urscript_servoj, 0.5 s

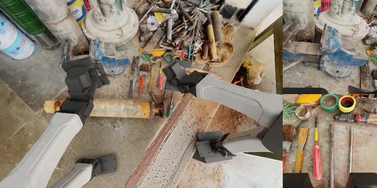R joints 34 100 67 -30 23 47, 344 -120 67, 57 -9 -82, -29 -95 -10, 19. L joints -13 79 49 4 -12 -12, 404 238 168, 90 0 -43, 5 -99 10, 74. Camera 98 70 663, 35 -5 -94, -14 -99 0
servoj([0.5877, 1.7388, 1.1676, -0.5191, 0.4029, 0.8209]) # right
rq_move(189) # right
servoj([-0.2256, 1.3748, 0.8525, 0.0656, -0.2026, -0.2127]) # left
rq_move(0) # left

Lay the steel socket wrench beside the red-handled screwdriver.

servoj([0.4361, 1.3959, 0.9351, -0.5140, 0.4014, 0.8290]) # right
rq_move(174) # right
rq_move(1) # left
